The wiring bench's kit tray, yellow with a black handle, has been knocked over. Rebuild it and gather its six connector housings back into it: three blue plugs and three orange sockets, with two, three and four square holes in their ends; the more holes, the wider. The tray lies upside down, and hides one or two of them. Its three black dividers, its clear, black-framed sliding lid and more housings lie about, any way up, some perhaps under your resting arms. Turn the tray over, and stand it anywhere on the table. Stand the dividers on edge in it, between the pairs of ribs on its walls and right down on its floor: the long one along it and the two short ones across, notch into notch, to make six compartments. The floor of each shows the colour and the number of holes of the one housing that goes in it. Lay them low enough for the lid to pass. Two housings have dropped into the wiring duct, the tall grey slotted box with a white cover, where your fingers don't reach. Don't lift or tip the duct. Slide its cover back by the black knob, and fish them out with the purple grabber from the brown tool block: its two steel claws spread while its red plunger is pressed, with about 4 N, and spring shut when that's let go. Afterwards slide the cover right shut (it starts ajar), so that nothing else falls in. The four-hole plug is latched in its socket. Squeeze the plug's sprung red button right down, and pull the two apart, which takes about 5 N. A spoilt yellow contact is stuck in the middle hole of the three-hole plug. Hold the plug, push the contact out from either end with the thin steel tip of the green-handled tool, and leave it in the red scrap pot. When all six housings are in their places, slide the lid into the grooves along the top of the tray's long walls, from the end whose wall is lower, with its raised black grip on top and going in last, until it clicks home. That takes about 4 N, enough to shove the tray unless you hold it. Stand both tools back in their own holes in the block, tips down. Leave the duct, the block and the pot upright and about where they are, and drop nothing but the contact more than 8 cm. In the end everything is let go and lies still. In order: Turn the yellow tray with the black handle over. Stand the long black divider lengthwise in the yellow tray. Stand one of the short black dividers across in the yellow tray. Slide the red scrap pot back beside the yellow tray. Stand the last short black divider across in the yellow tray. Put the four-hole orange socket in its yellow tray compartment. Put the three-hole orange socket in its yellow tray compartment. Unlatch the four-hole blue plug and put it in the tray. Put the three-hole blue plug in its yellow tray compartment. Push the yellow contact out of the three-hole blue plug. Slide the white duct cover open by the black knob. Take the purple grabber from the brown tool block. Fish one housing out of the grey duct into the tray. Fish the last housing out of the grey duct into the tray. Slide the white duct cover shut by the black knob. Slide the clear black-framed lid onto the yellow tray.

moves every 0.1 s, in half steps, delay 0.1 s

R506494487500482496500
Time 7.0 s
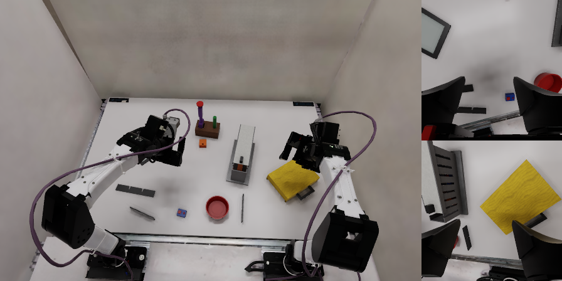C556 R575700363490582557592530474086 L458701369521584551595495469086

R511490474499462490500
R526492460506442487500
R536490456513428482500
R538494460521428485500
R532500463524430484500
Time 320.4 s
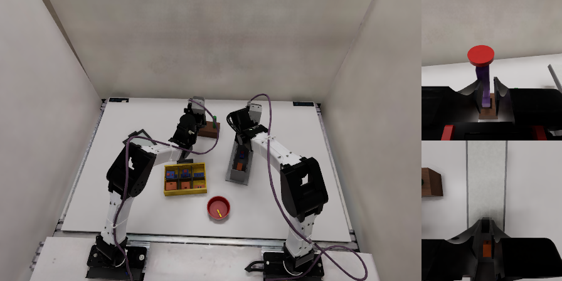C556 R536711399518571568597500474012 L487696429519499598598500481018

R510498534 L495444492508500495490
R507498527 L497456493508500495490
R506498525 L498480496
R506498525 L500506500
R506498525 L501518503
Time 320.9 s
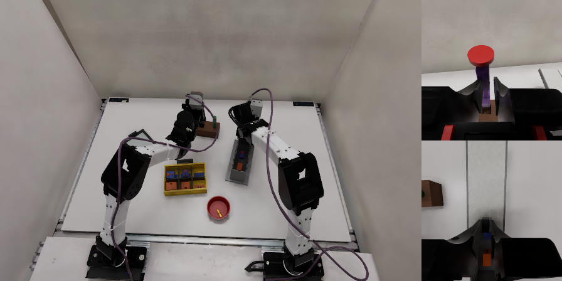C556 R538711405518571568597500474012 L487686428519494598598497481018

R505498522501498498490 L501518503
R505498522 L501518503
R505496522 L502518501
R504498516 L502516501
R503498511 L502516501
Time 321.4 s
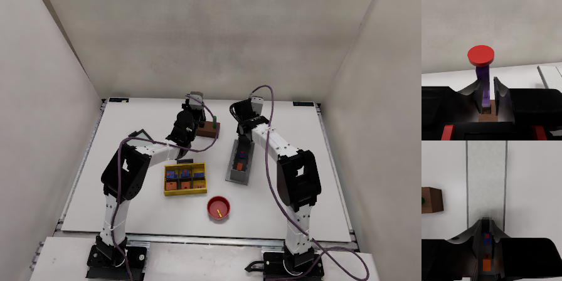C556 R539711408518571568597500474012 L487686428519494598598497481018

R501498505 L501516503
R501498505 L501516503
R501496505 L499516502
R501498505 L500510500
R501498503
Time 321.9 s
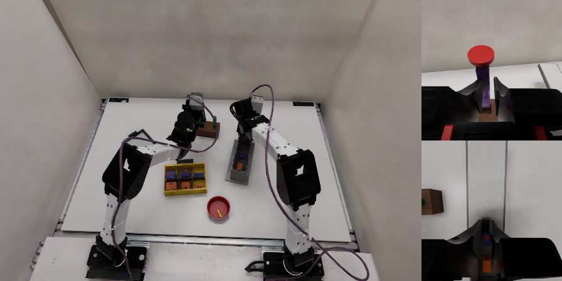C556 R539711409518571568597500474012 L487688428519495598598498481018

hold
hold
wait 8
R501498503502498501523
R501498503502498501523
R501498503502500501521
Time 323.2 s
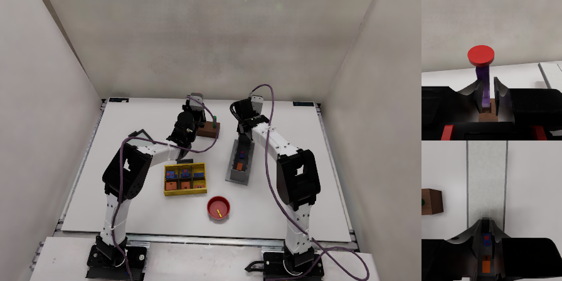C556 R539711409518570569597499476022 L487688428519495598598498481018

hold
R499502497500504504500
R499502497500504504500
R499502497500504504500
R499502497500504504500
hold
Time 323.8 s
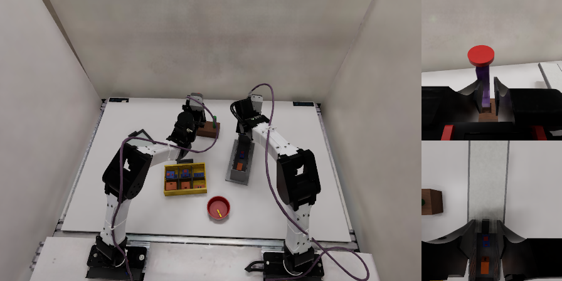C556 R539711410517570569597499477033 L487688428519495598598498481018

hold
hold
R500502496
R500502496
hold
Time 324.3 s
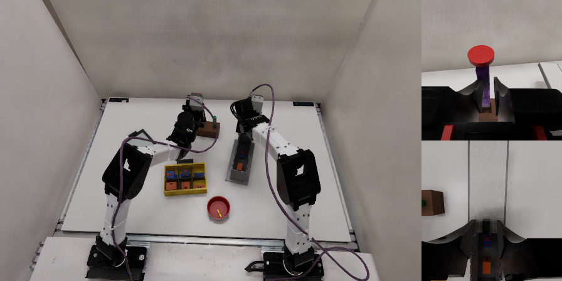C556 R539711409517570569597500475033 L487688428519495598598498481018

hold
R500496500
R500496500
R500496500
R500496500
hold
R500496500
R500496500
R500496500
hold
hold
hold
R500496500
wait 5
R502478497
R502458492
R502434497504500500506
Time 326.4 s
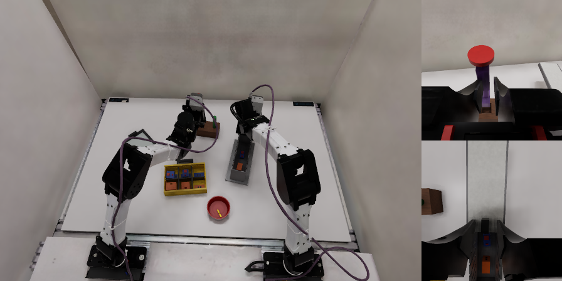C556 R539712409518571568597499475033 L487688428519495598598498481018

R500412504508500502506
R499422506510500503505
R500444504508500502500
R501474498
R501488498
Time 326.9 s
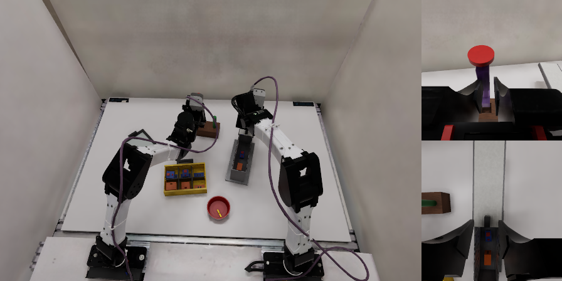C556 R539702409517569570597501475039 L487688428519495598598498481018

R500490500
R501488503
R500488504
R500486504
R501490503
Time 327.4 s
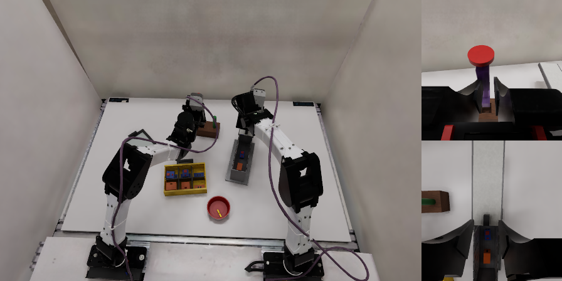C556 R539702409517570570597501475039 L487688428519495598598498481018

R499492502
R500496500
R500496500
R500496500
hold
hold
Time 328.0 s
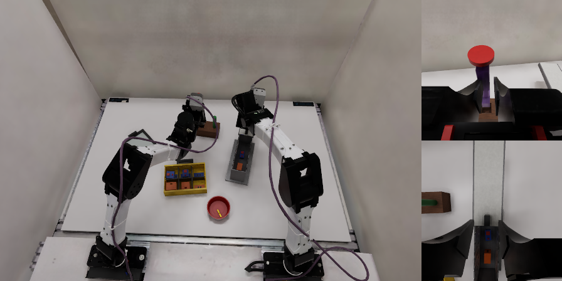C556 R539701409517569570597501475039 L487688428519495598598498481018

hold
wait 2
R495472492505492499493 L504482481496514502490
R490440485513484498493 L508462460495526504490
R487400471522476499483 L508430432494542506490
R484376460527472498488 L507392418498552503490
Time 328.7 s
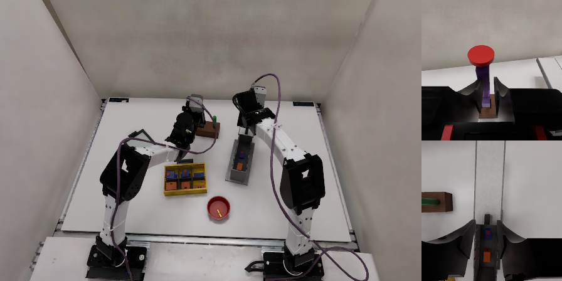C556 R539696408515567573598502478032 L487688425524498597597499476018

R481372458530470497480 L521384410502564501490
R477378461531468495487 L538404406501572503490
R473392460529468494481 L559452410498578508490
R468400460528466491490 L575496414493580512490
R469400463528468491500 L573522429490570513490
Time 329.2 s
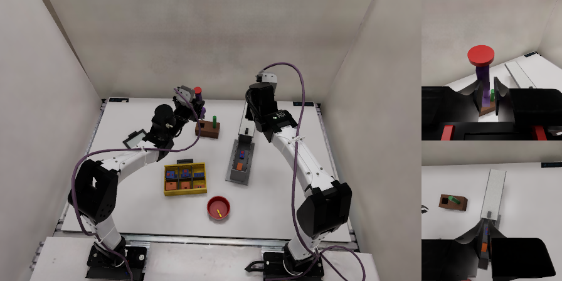C556 R539666399504549587600505493002 L490663409556491582583500444018

R468396464530468490500 L564528440491560511490
R470410473526474492500 L559520445492554509490
R470422480525478494500 L560512447496552507490
R471452494516484496500 L572510443496560507490
R475474503510488499500 L587506438499570506490
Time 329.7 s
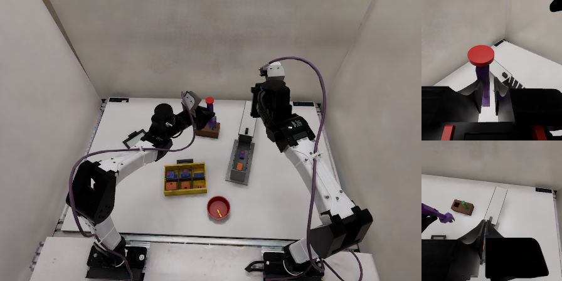C556 R538646392493533594600501507000 L501667398580497559559501420018

R475490511505492499500 L608508441499576506490
R478498513504494500500 L619520446498580508490
R478500513503494499500 L635538455494576510490
R478502513503494499500 L640548465494570510490
R480502514 L625546482497554510490
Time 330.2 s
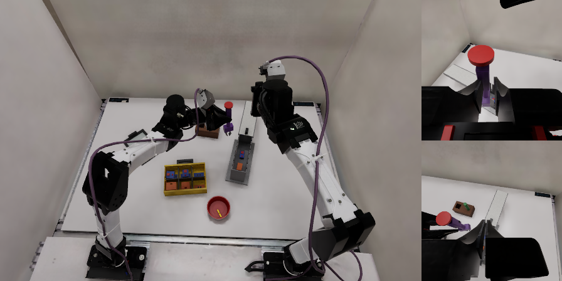C556 R537643391492531595600500509000 L519666392597497523523503403018

R485506514 L606542494498542508490
R490510513 L566534495499526506490
R495512509 L534524497497516505490
R498510503 L513520494497510505490
R500504500 L509514496497508505490
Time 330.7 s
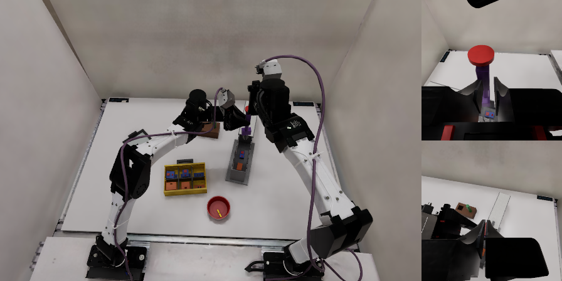C556 R534644393490530595599500511000 L535670391600499504504503400018

L507514500498506503490
L509514501498506503490
L508516502
L506518501
L503514499
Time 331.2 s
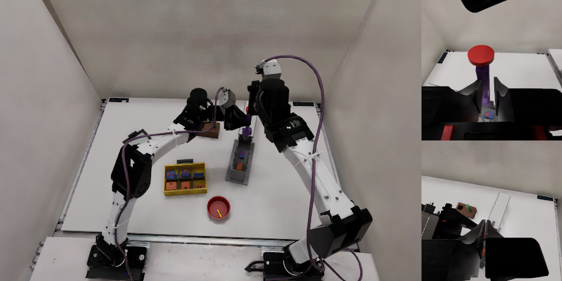C556 R534644393490530595599500511000 L535671390600499501501503400018

L501506498
hold
L500494500
L500494500
L500494500
L500494500
L500494500
L500494500
L500496500
L500496500
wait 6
R498528503505500503500 L499514502503500499490
R495552509509500505500 L497530505505500499490
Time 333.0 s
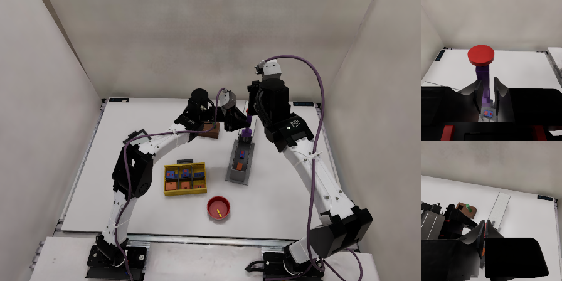C556 R534644393490530595599500511000 L536672390600501500500501400018

R495584509507500504500 L496552507
R494588506507500504500 L497578505
R495562504512500507500 L495598504
R496554500511500504500 L497594505498500503490
R497546501513500506500 L495578504
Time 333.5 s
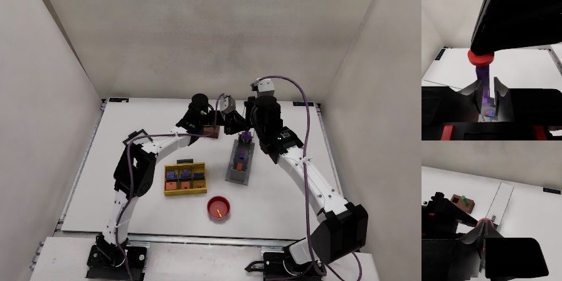C556 R534663393490533594599499511000 L536679391600500500500503400018

R497544501513500506500 L495570504
R498542499510500506500 L493568503
R498544499507500504500 L493568503499500502490
R498544496 L493558500
R498546496 L493550500
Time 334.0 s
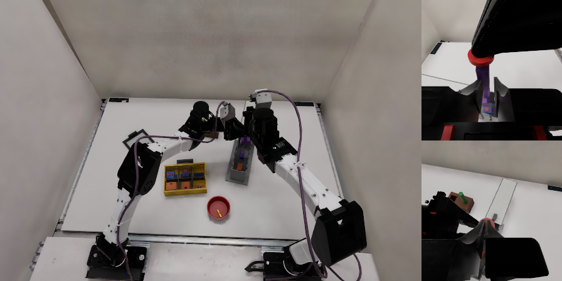C556 R534673393489530595599499511000 L536689391600501500500502400018

R500558493497500501500 L493532500502500501490
R501570491494500499500 L493516500505500499490
R502570489492500498500 L493508500507500497490
R502572489490500497500 L493506500507500497490
R502560489490500497500 L493512500504500498490
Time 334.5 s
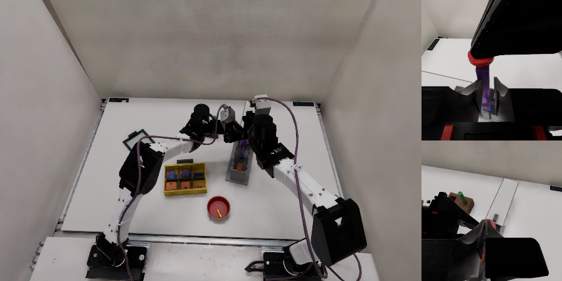C556 R534677394489526596599500512000 L536693391600502500500501400018

R501548491492500498500 L493516500502500501490
R501546491489500498500 L492514498
R501546491489500498500 L492514498
R501546491489500498500 L492514498
R501546491490500497500 L491514499
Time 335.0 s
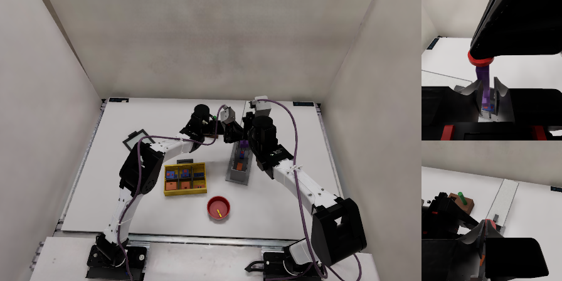C556 R534677394489525596599501512000 L536693391600502500500501400018

R501546491490500497500 L491514499
R501546491490500497500 L491514499
R502544492490500497500 L494510499
R503534495490500497500
R505524496492502498500 L499494502
R505520496492502498500 L501490503505498496490
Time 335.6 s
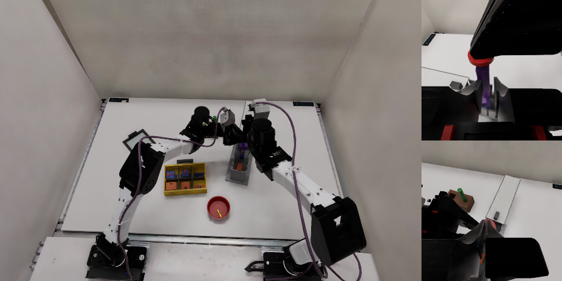C556 R533680393488527596599500512000 L535696390600504499499500400018

R505520496494502499500 L501490503505498496490
R505518496494502499500 L502490501
R505518496494502499500 L501488503
R504512498 L501488503
R504512498 L501490503
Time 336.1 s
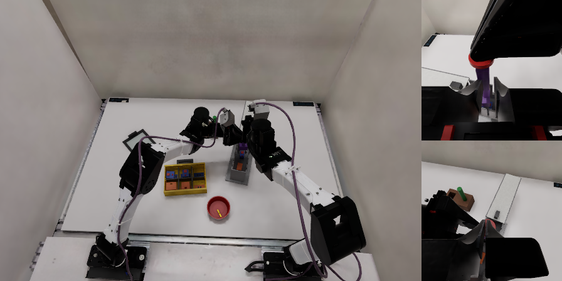C556 R533681393488527595599501512000 L535696390600503499499501400018

R504510498 L501490503
R504510498 L501492503
R504508498 L501492503
R504508498 L501492503
R504508498 L499492502
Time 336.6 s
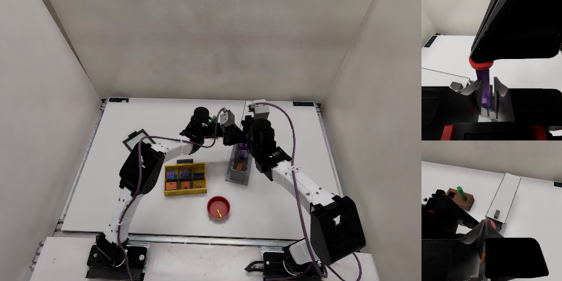C556 R533682393488528595599501512000 L535696390600503499499501400018

R504508498 L500492500
R505512499 L502498501
R506514501 L502502501
R506520501 L501510503
R504526500 L501514503
R503530499 L501520503
R503530499 L502520501
R503528499 L501520503
R502526501 L501518503
R502526501 L500518504
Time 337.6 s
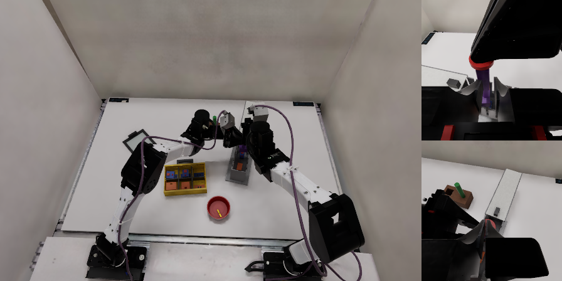C556 R533686393489529595599500512000 L536700390600503499499500400018

R503530499 L500520504
R503522499 L501512503
R501516498 L499506502
R500508500 L498498503
R500506500 L498496503
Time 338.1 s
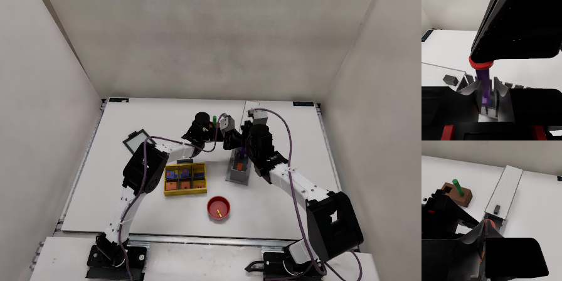C556 R534689393489529595599501511000 L536703390600503499499500400018

R502506501 L498496503
R502506501 L498496503
R502508501 L498496503
R502508501 L498498503
R502508501 L498498503
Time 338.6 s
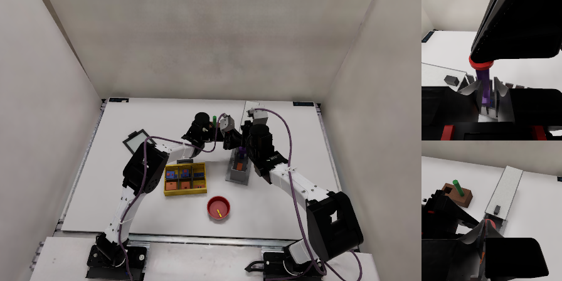C556 R533689393489529595599501511000 L536703390600503499499501400018

R501508498
R500508500
R500510500
R500482507508500502500 L497526501492500505490
R499456513516500505500 L495550497485500510490
R498430515524500507500 L492570493480500514490
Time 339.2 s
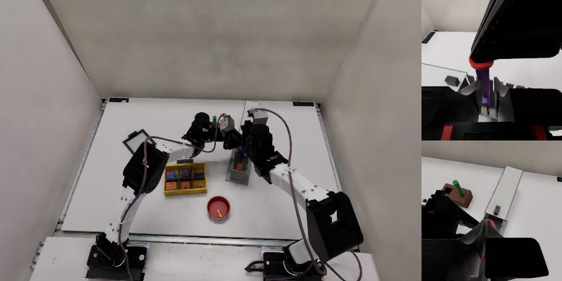C556 R533689393489529595599501511000 L536703390600502499499502400018

R496404519529500510500 L489590491475500518490
R496388519531500511500 L488596488472500520490
R496370519534500513500 L487606487469500521490
R495362516532500512500 L487604487469500521490
R496356514532500512500 L488602486469500521490
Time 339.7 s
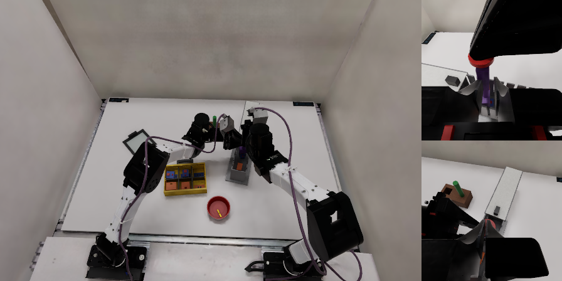C556 R533688393489529595599501511000 L536703390600501500499503400018

R496346514534500513500 L488600486468500523490
R497338512537500513500 L488598486467500524490
R498332511538500514500 L487592483467500524490
R499326509538500514500 L487586483466500526490
R499312509538500514500 L487570483466500526490
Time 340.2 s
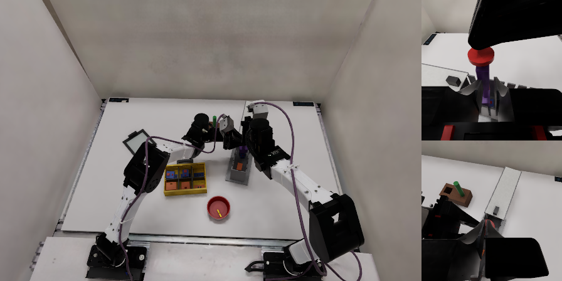C556 R534684393490533594599500511000 L536703390600501500500503400018

R500298507538500514500 L487554483464500525490
R501294505538500514500 L489536484463500527490
R503298502538500514500 L489516484463500527490
R504310498534500513500 L491494483467502524490
R506322494531500511500 L494474482470502522490
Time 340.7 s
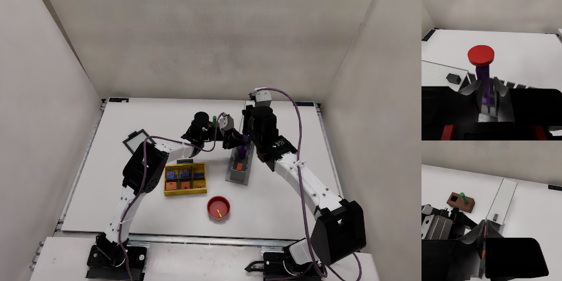C556 R533669393490531595599500511000 L535703391600504500500499400018

R509326489519500507500 L497436486480502514490
R509330485512500503500 L497406489489502507490
R508316486508498502500 L497386489495502504490
R508320491504498500500 L497382489496502502490
R504346500506498501500 L497386486496502502490
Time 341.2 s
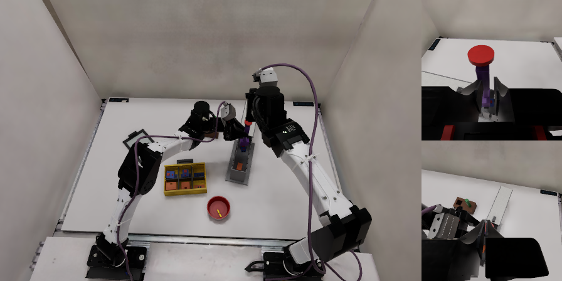C556 R534648392490534594599499511000 L536687392600502500500502400018

R502372504511498504500 L495394485496502502490
R503412499514498504500 L493440484490502508490
R503426499517498506500 L493482484484502511490
R503424499521498508500 L495514485479502515490
R501412503529498510500 L496532488476502516490
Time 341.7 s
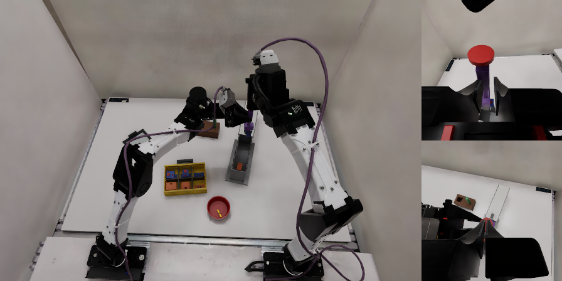C556 R534641392492543590599497511000 L536666392600495500501512401018

R499402506532498512500 L496532488478502517490
R499402509534498513500 L496530488478502517490
R499402509534498513500 L496530488479502515490
R498414508531498511500 L497524489480502514490
R496432507525496508500 L497516489485502510490
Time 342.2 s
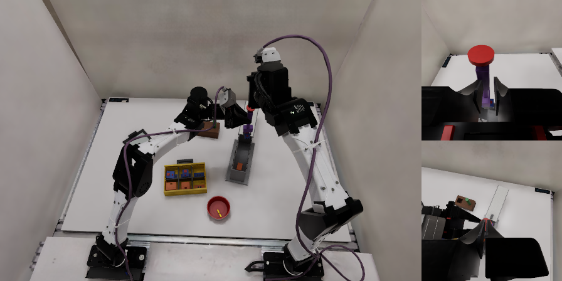C556 R534637392492540591599498510000 L536669392600498500500508400018

R495448504521496508500 L498512492488502509490
R496460502516498505500 L498510492491502507490
R498476503510498503500 L499510495492500505490
R497494505 L500510496
R497506505 L501508498
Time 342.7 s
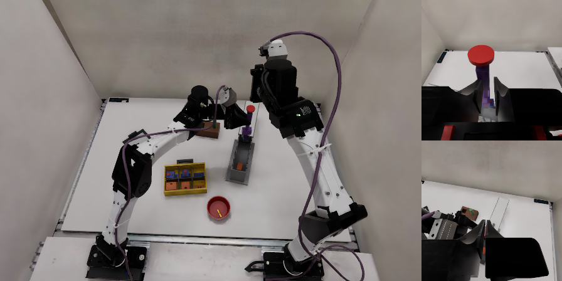C556 R534629392489529595599500511000 L535669391600501500500503400018

R498510503 L501508498
R500512504 L502510501
R500512504 L502508501
R500510504 L502508501
R500510504 L502508501
R498510503 L502508501
R498512503 L500508500
R498514503 L500508500
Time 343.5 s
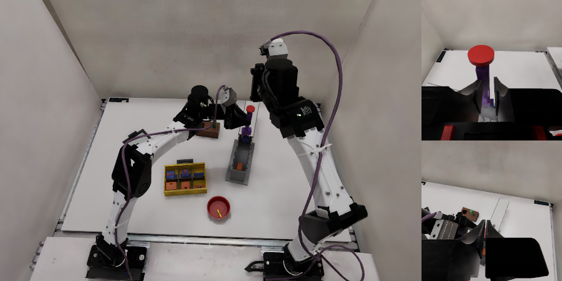C556 R534628392489529595599501512000 L535669390600502500500502400018

R499512502 L500508500
R500508500 L499506502
R501506498
R501506498
R501506498
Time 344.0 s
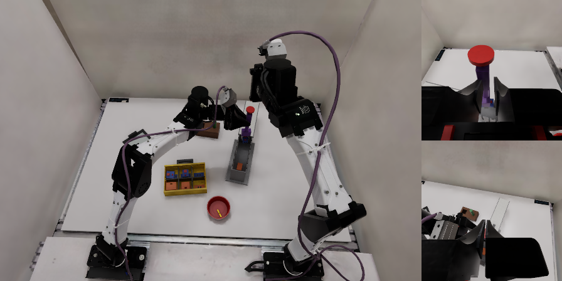C556 R534629393489529595599500512000 L535671390600502500500501400018

R501504498
R501504498
hold
hold
hold
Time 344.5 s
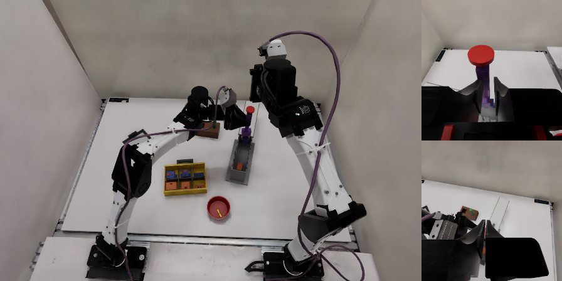C556 R534629393489530595599500512000 L535670390600502500500502400018

hold
R472504492503488499500 L479496499503486499490
R444508485504474500500 L459490499505472496490
R416518473506460501500 L433490488505460496490
R396510459510450503500 L418472485509452493490
R389492447515446507500 L410464483510448492490
R390478443518444509500 L409468485509446493490
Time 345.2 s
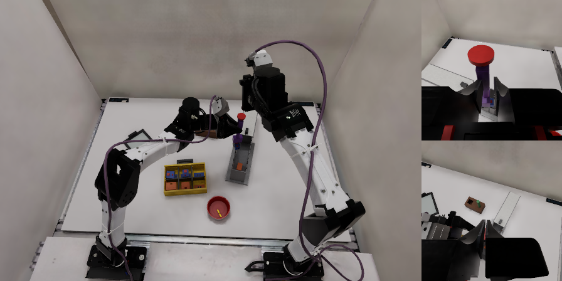C556 R525639391475536590596499527000 L525674385599505516516500401018

R391480444518444509500 L407480488506446494490
R391488444516444508500 L407494491502444497490
R390494446513444506500 L406502490501444498490
R390496443513444506500 L406502490501444498490
R391486444512444507500 L404498489502444497490
